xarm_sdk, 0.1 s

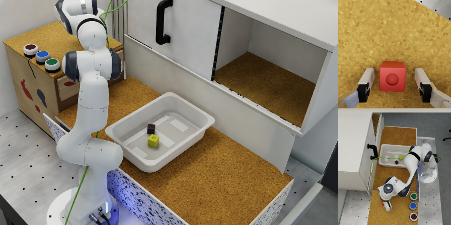R 434 543 219, 15 8 -99, 47 -88 0, 66. Camera -620 -923 1254, 58 50 -64, 69 -72 5
arm.set_servo_cartesian([433.7, 543.5, 218.8, 179.9, -9.8, 28.3])
arm.set_gripper_position(691)

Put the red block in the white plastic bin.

arm.set_servo_cartesian([433.6, 543.4, 218.7, 179.9, -9.8, 28.2])
arm.set_gripper_position(257)
